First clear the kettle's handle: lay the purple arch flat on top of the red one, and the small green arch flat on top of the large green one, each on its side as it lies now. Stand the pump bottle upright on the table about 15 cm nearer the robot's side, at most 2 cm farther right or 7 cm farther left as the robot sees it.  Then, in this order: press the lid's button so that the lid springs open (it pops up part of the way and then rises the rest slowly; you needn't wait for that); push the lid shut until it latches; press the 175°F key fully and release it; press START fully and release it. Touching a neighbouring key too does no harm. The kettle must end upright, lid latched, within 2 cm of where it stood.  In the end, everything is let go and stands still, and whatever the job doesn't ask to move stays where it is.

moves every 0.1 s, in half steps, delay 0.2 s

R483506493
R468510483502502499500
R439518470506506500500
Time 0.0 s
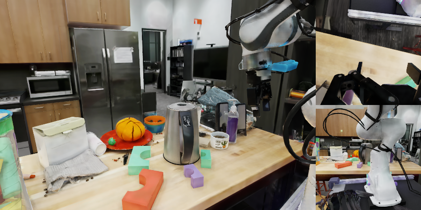C515 R587557404515598486425502434088e610451305

R414522463509510503500
R390526454514516506491
R376526448519520507491
R369526446523526508488
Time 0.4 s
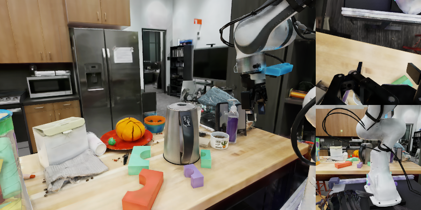C515 R580560400515598487424503435087e611451305

R366528444525528507494
R366530444526530509489
R369532446526530511494
R371536445524532511491
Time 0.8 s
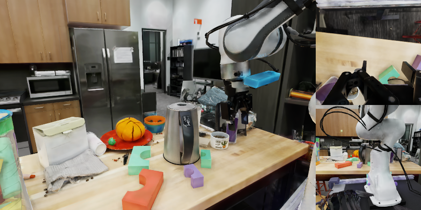C515 R557565392512599496416508446071e612452304

R374542444522532512500
R380552442520530511500
R384562441518528511500
R403570442513524509500
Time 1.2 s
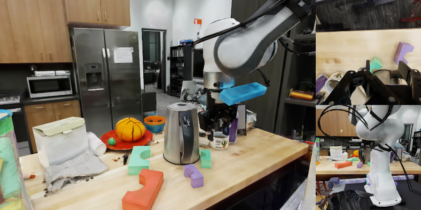C515 R541570386507599507409510459062e611451305

R419576445509520508500
R444572459504516505500
R462568470501512504500
R478548482499510502500
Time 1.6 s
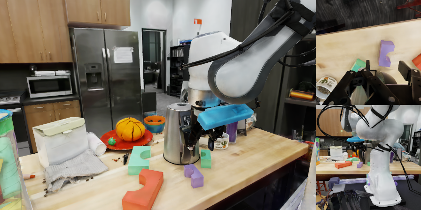C515 R526580377504599516405509470062e602447311

R488528493499506502500
R494514500
R495504504
R495500504
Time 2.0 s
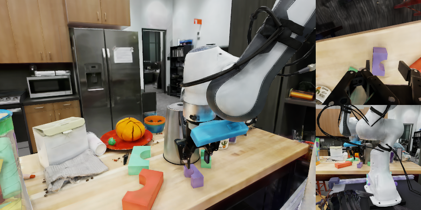C515 R523586374504599515404508472062e596445315

R497500503
R497500503
hold
hold
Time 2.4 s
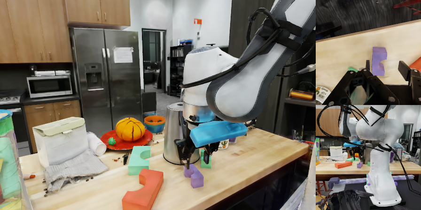C515 R523586375503599515404507473062e595445316

hold
hold
R502520499
R504538501
R509558502
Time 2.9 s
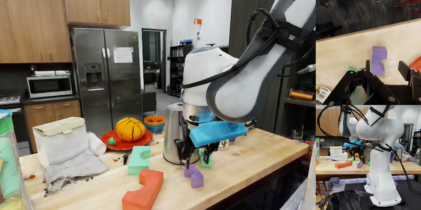C515 R523586375503599516404507473062e593445317

R514572504
R512570505
R509566503
R505556503
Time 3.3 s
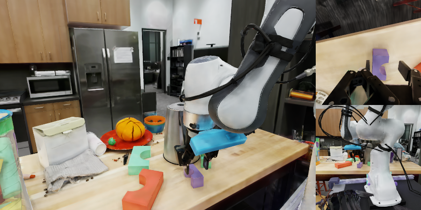C515 R524594376503599517404507474062e586445322

R502550501
R498532501
R496518501
R496508501498498501460
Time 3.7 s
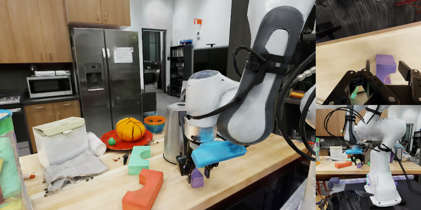C515 R525601376503599516404507474062e578445330

R498500501502498499460
R501500502502498499460
R502498501502498499460
R503498503502498499463
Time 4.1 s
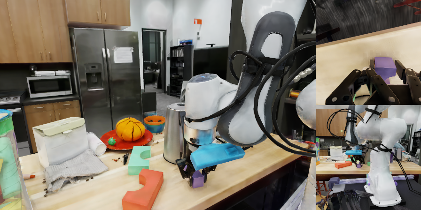C515 R524603376503599515404506475037e575445334

R503498503502498499470
R500482494502498499470
R495468485502500499470
R478452467502506499490
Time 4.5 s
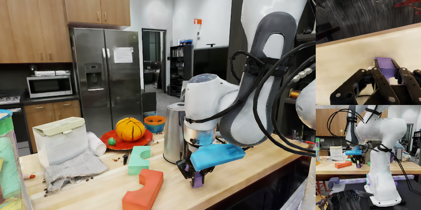C515 R524603376503599515404507474031e576445333

R467442454501510498490
R443436448501524498490
R422434448502536499490
R404436452500552500490
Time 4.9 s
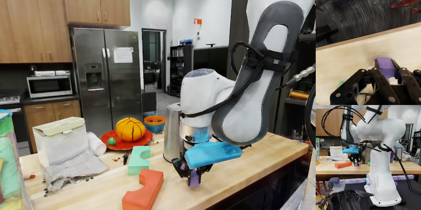C515 R518597370502599515402505479031e579444327

R394442453498560501490
R391452456496562501490
R392462462494560500490
R398480468491552498490
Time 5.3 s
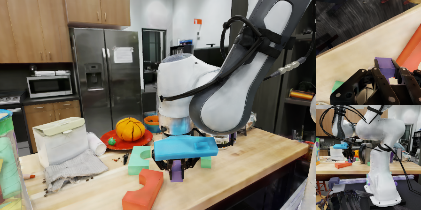C515 R504588366503598517400503501031e581445323

R402492473491544497490
R422514478490530495490
R441530478488520495490
R467530481488512495490
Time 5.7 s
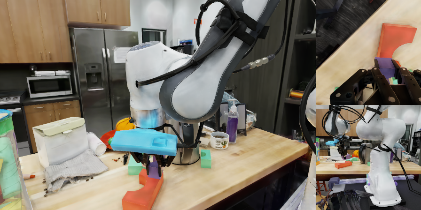C515 R489583363504598518403499526031e575445328

R484524482489508493490
R495514485492504494490
R500506485496502493490
R503502489498500494490
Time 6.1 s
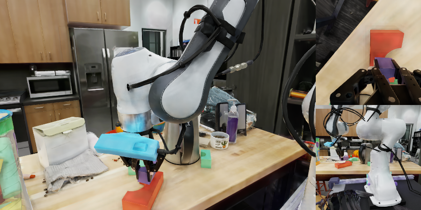C515 R483587361505599513406500533031e569446339

R505500490498500494490
R503500491
R502500493
R503500495
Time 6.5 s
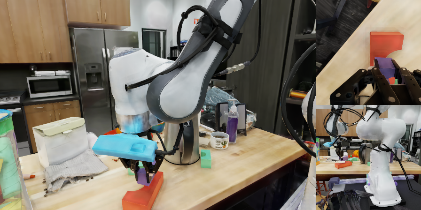C515 R483587361506599513406502533031e569447340

R501502496
hold
hold
hold
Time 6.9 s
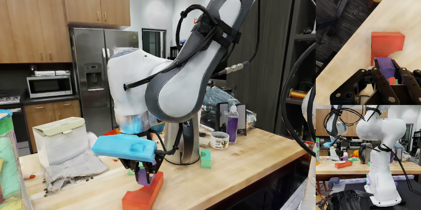C515 R483587360507599513406503533031e568447341

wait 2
R500514500500498500490
R500528500500494500490
R501536502
R499542502
R495534504
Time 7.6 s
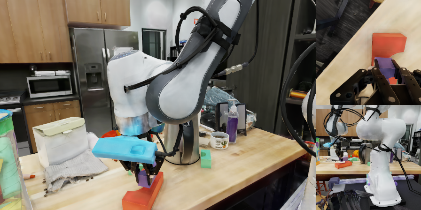C515 R484589360508599513405504532031e568447342

R490522503
R489512503500498506490
R487506504500498506490
R489504505502498506490
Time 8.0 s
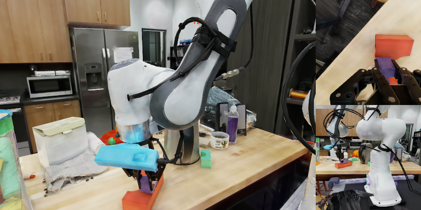C515 R485593360510599512405506532031e566449347

R489504505502498506490
R493504504
R496504501
hold
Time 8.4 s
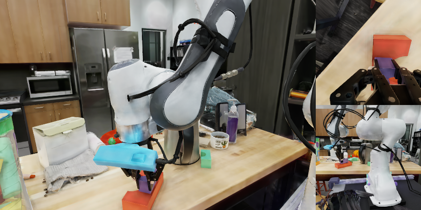C515 R484593360508599512405504531031e565449348

R502504499501498502514
R502502501500500500507
R504502501500500500528
R504500501500500500520
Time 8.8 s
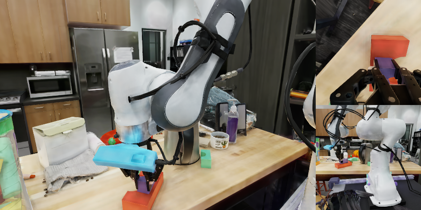C515 R483593360507599512405503531038e565449348

R504480499500500500517
R502460499500498500507
R514430504500494500500
R528404508502488499500
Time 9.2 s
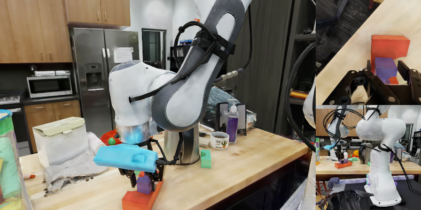C515 R483593360507599511405503531058e566448346

R566394526504472501505
R602392540506458500505
R629398553507444502508
R641402558507436504500
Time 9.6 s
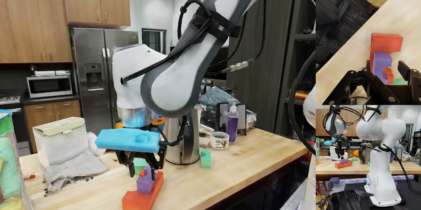C515 R484584361504600508403502524062e573446335

R643412559504430505508
R640422556502424506505
R634434556500420506508
R629444555500418506505
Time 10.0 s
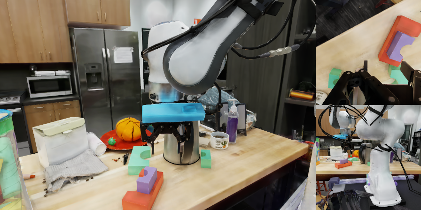C515 R504570373498599512401499488073e593446315

R622456557500418508508
R616464559502416508505
R615478568506416506509
R610490573508414506505
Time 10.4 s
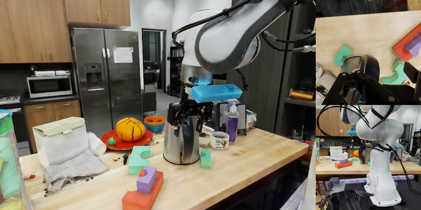C515 R521563385489599510414495450083e610450309

R602514580509416508500
R593536587511418507500
R575566584513426509500
R562592575512432507500
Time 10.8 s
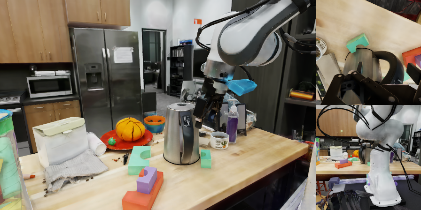C515 R535563397480598507442494419088e618451311

R542608556511444503500
R526614538510452499500
R512600526508464498500
R503586518505474496500
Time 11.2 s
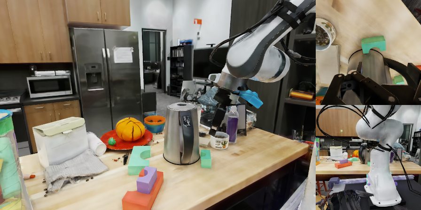C515 R543576406472596507468498405088e616448323

R500554515503484497500
R500528515501490498500
R500508515502494499500
R499498517
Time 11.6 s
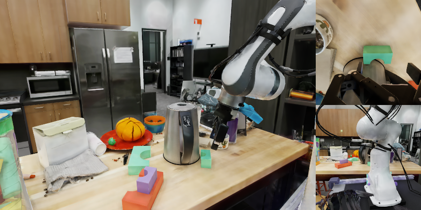C515 R544587406473596506477499403088e610445336

R498494515
R498494513
R499496511
R500498506
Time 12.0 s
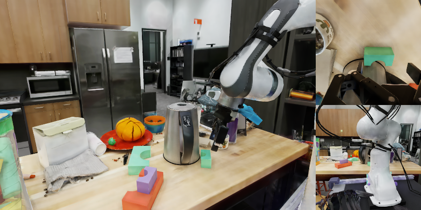C515 R544587407473596506479500402088e608445338

hold
hold
hold
hold
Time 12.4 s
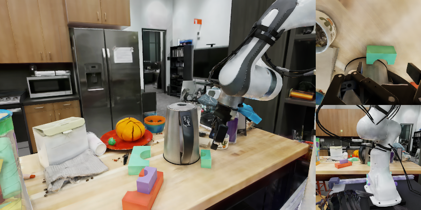C515 R544587408473596506479500402088e608445338

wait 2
R494518500
R490538501
R487558504
R488570508
R491568513504498493500
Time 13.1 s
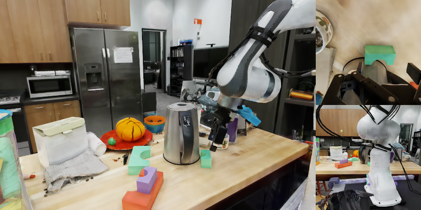C515 R542590407470595505479498402088e605445344

R493560517504498493500
R493550517505498494500
R490544516
R491528511
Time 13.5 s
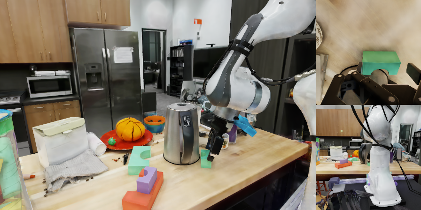C515 R540600407473596504480498402088e597447356

R493516504
R494506502503500503460
R496502501501502504460
R496500501501502504460
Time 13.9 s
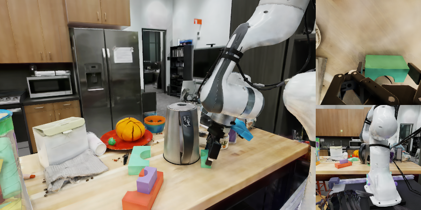C515 R540603409475597505480500402084e593448362

R494500500501502504460
R493500498501500504460
R493500496499500504460
R506484486499500504460
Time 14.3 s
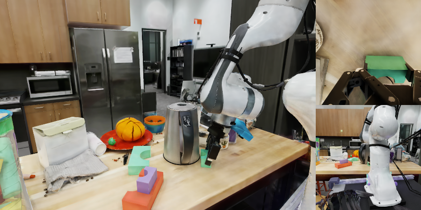C515 R540603409474596506480501402069e594448362

R518468478
R532436476e540470375
R544414474e561470329
R543380477495502497490e578478282
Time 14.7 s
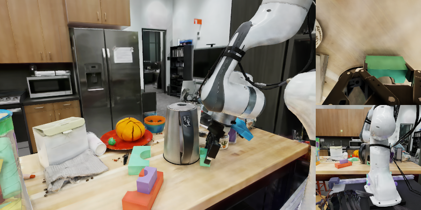C515 R539600409472596508479502402069e597447358

R543348483494506494490e592494246
R540318486493514492490e599510219
R543292489497520489490e600530202
R542274485497528484490e591546201
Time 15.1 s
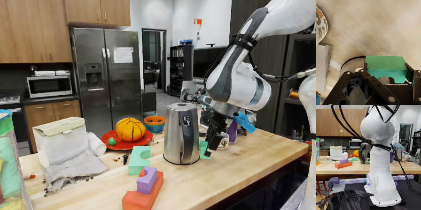C515 R538592408468594506480500402069e603446347

R535266483500534479490e576562218
R520278471502538479490e555568260
R503314455500538479490
R476374436494538481490
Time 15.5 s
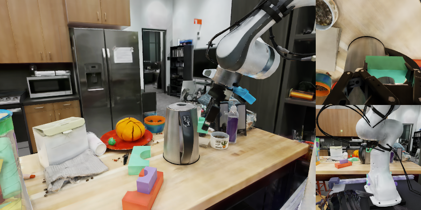C515 R536563409467594508472498404069e615448320

R453418433490538480490
R425466437488538481490
R398500439486538481490
R382546448484538482490
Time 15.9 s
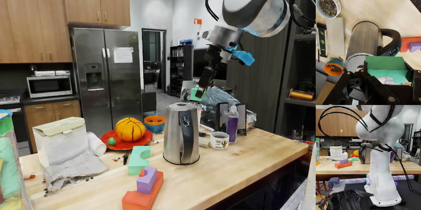C515 R527534403470594518455503411069e619457299

R373580461483540484490
R374614484483540486490
R376636498483538486490
R385654512483538486490
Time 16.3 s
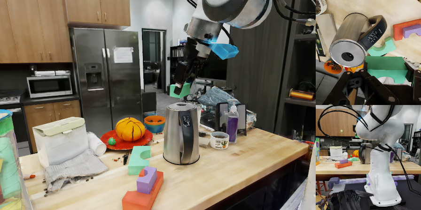C515 R511533396473594522443502418069e613454301

R392662522486538488490
R399670533486536488490
R405674537486532488490
R409676538486530489490
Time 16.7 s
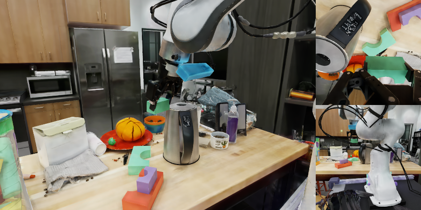C515 R493548398476594524430501429069e595446314

R414678539485528492490
R422670534486524494490
R430662530484520496490
R446642521484516496490
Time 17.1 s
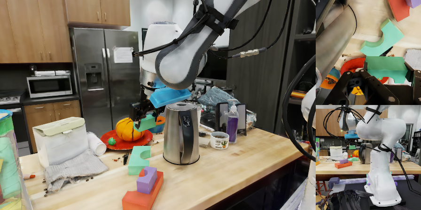C515 R481566406482594528421503438069e577445335

R461626516486512496490
R478596503488508495490
R491572492490506495490
R499554484492504494490
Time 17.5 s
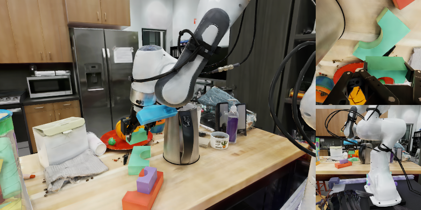C515 R472582412482595526418500443069e568450357

R505544482496504493490
R509542481496504493490
R513542479496504493490
R514540483494504494490
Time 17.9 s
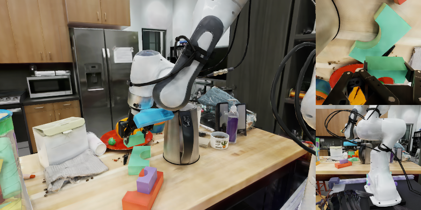C515 R470583412482595525418499443069e566452361

R514530490496504493490
R511516497498502494490
R506504500
R501494504
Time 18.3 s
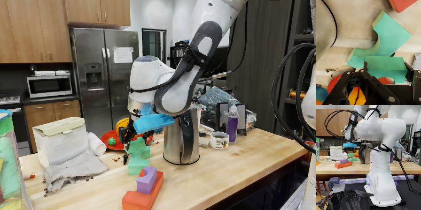C515 R472589409484596522417499444069e565454363

R499492504
R499494502
R500496500
R501496498
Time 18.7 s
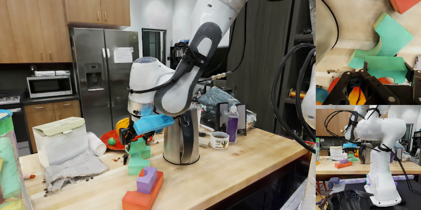C515 R472589410485596523417500444069e564454364

R501496498
hold
hold
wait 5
R503502497
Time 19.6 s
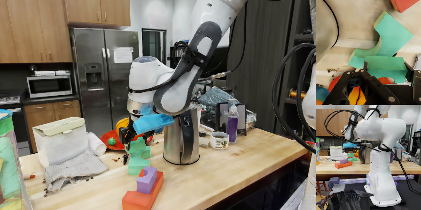C515 R472588410485596523417501444069e564454363

R503502497
R503502497
R502514499
R498526501
R498534501
R494542502
R492538502
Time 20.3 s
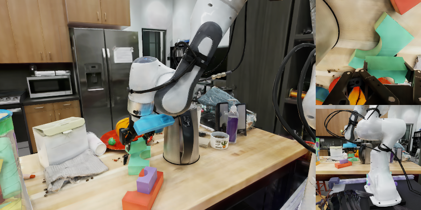C515 R472589410486596524417502444069e564454363

R489528503
R485520505497500505490
R483514507498500507490
R483512507498500507490
